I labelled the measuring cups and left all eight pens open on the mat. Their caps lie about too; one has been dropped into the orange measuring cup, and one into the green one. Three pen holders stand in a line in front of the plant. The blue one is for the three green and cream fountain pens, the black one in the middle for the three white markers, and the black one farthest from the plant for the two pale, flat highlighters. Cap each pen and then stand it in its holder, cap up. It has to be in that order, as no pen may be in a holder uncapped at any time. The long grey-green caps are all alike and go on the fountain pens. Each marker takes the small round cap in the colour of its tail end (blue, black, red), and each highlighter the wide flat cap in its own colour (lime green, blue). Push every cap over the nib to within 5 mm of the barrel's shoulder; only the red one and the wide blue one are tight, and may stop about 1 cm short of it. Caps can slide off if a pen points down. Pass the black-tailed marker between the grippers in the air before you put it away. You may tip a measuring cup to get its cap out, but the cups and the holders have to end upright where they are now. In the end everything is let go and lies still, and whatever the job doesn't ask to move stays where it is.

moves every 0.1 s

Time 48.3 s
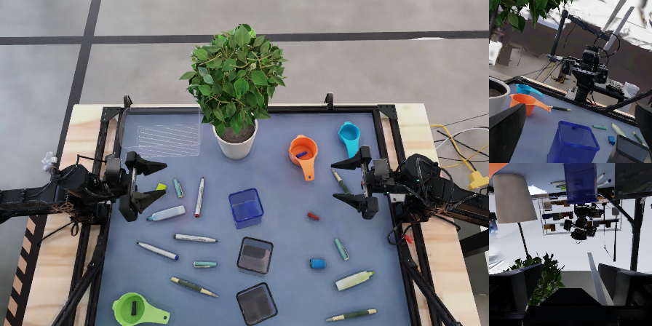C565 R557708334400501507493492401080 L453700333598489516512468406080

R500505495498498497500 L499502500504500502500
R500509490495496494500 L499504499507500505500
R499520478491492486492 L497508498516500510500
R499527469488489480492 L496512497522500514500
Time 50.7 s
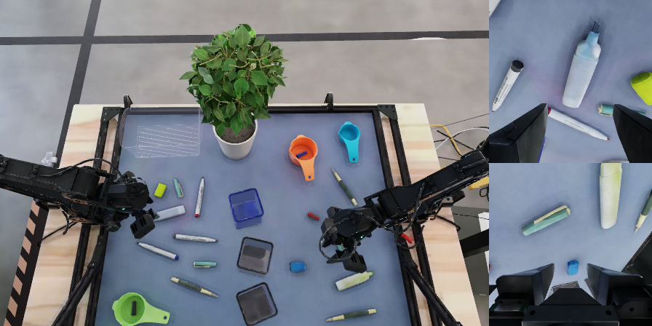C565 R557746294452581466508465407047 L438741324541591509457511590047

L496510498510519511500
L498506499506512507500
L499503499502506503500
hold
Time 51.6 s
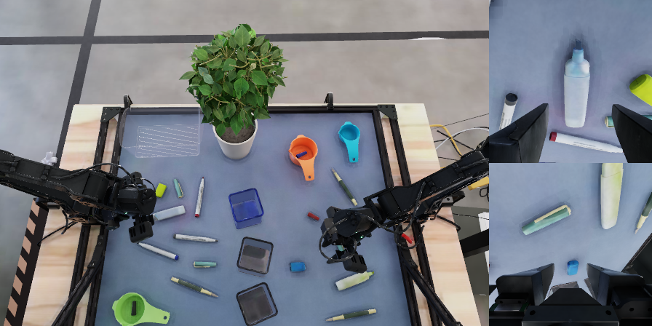C565 R557746293452581466511467406047 L437745324533594510471500596046

R496501499511485504500 L504513501
R494501498516478505500 L505518501500500501500
R492501498520469506500 L506519501
R491500497523464507500 L506518501
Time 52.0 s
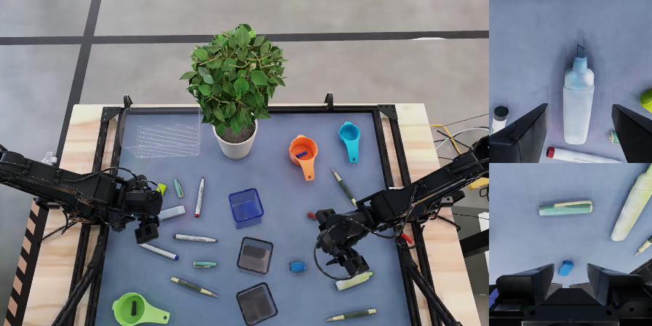C565 R554746292458585469545489411047 L439752324532594510470500596046

R491501497524460507500 L504512501
R491501496523459507500 L502507500
R491501498522459506500 L501502499
R491501497521458505500
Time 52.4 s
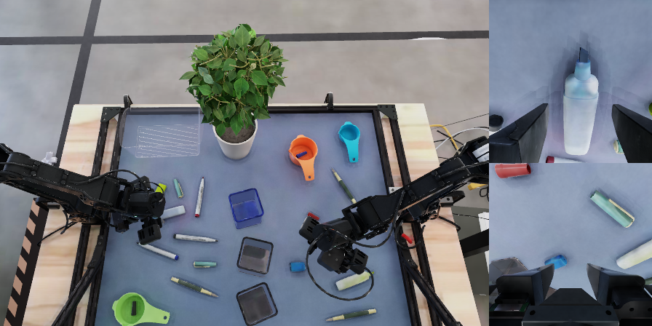C565 R551746291467591474586517452047 L439754324532594510471500596046

R491501497520458504500
R491501497519457503500
R491501497518456503500
R490500497517455502500
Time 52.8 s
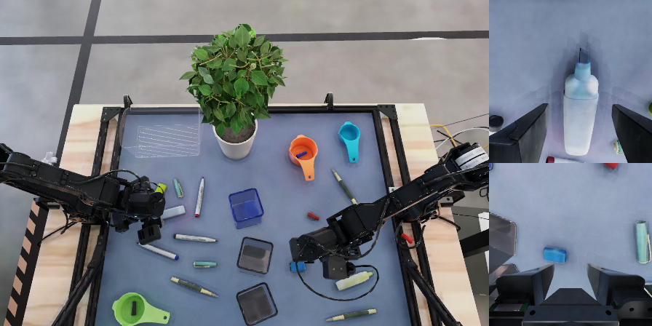C565 R547747290478596481596525515047 L439754324532594510471500596046

R491500498516455501500
R491500497515454500500
R491501497513454499500
R491501497513454498500
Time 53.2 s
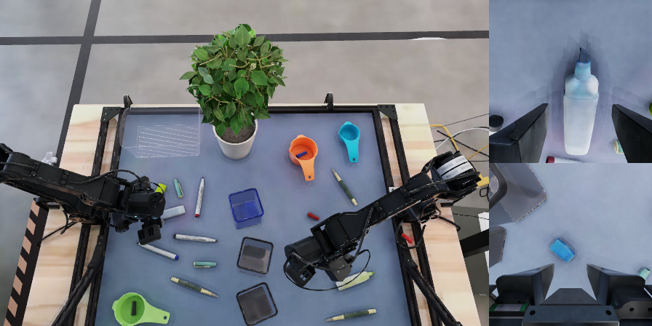C565 R544747289489599488566516574047 L439754324532594510471500596046

R491501498511454498500
R491500497510454497500
R492505498508460497500
R493508498506465497500
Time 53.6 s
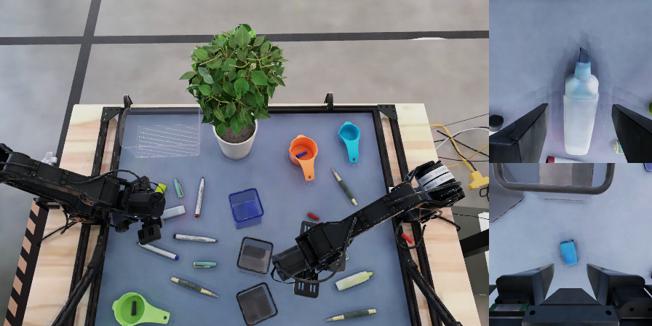C565 R541748288498600495518505598047 L439754324532594510471500596046

R495512499504476497500
R496512499503485498500
R498511500502494499500
R500508500
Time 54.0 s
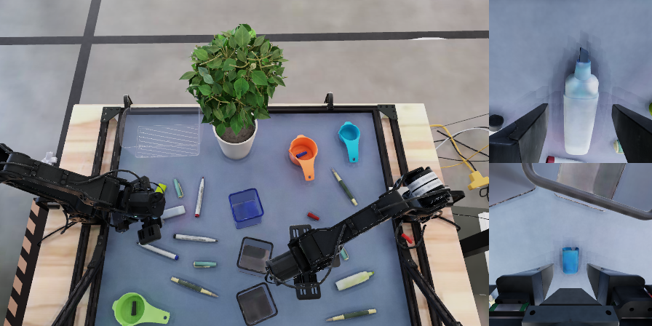C565 R539752287501600499494501600047 L439754324532594510471500596046

R501504500
hold
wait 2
R499502501
R499504501
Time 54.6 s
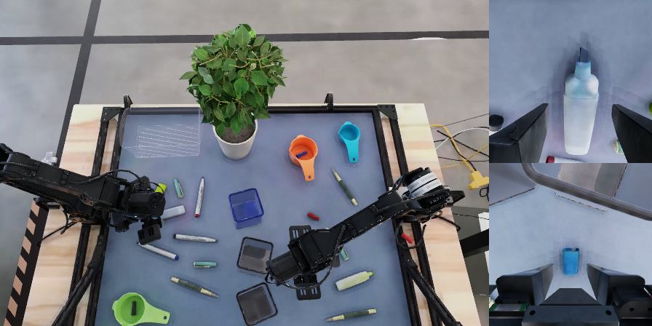C565 R539753287501600499493501600047 L439754324532594510471500596046

R500506501
R501506500
R501506500
R499505500
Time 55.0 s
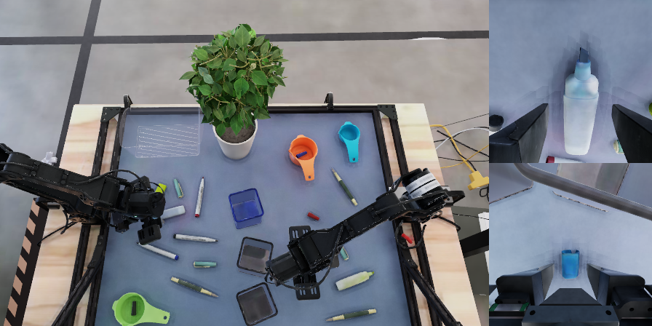C565 R539756288501600499493501600047 L439754324532594510471500596046

R500505500
R500505500
R500506500
R501506501
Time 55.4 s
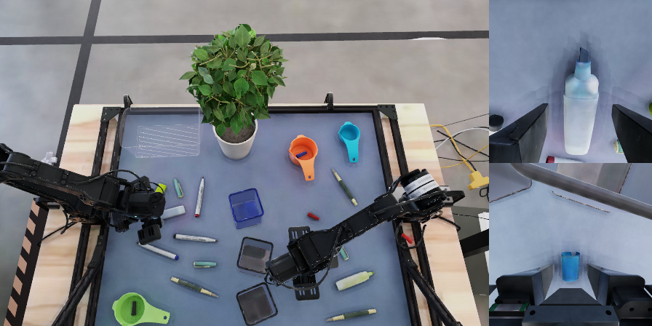C565 R539757287501600499493501600047 L439754324532594510471500596046

R500500500
R500500500
R500501500
hold
